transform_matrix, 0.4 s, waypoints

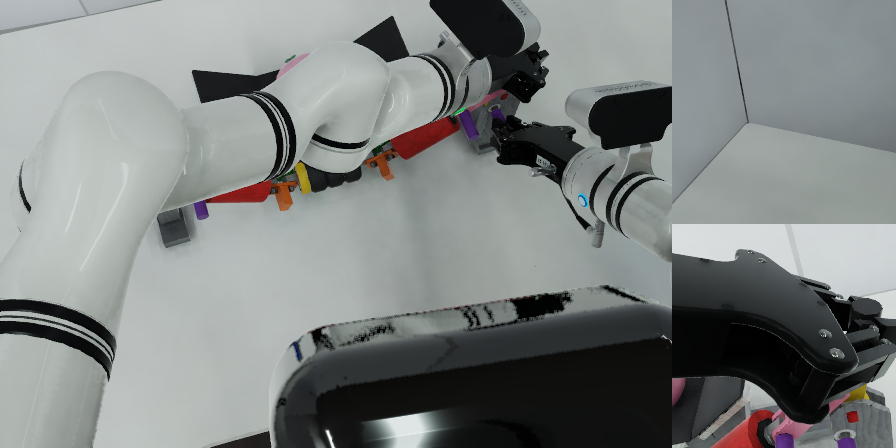R 393 -213 113, 77 21 -60, 6 -96 -26, 11. L 433 -235 192, 39 -72 -58, -90 -42 -10, 15. Camera 16 71 922, 36 -9 -93, -24 -97 0
right matrix: 0.638 0.063 0.768 0.393 -0.163 -0.963 0.214 -0.213 0.753 -0.262 -0.604 0.113; gripper: 0.011
left matrix: 0.167 -0.904 0.393 0.433 -0.559 -0.415 -0.718 -0.235 0.812 -0.099 -0.575 0.192; gripper: 0.015

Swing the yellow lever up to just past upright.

right matrix: 0.638 0.068 0.767 0.400 -0.155 -0.964 0.215 -0.213 0.754 -0.256 -0.605 0.113; gripper: 0.000
left matrix: 0.167 -0.905 0.392 0.432 -0.559 -0.414 -0.718 -0.235 0.813 -0.099 -0.574 0.192; gripper: 0.007
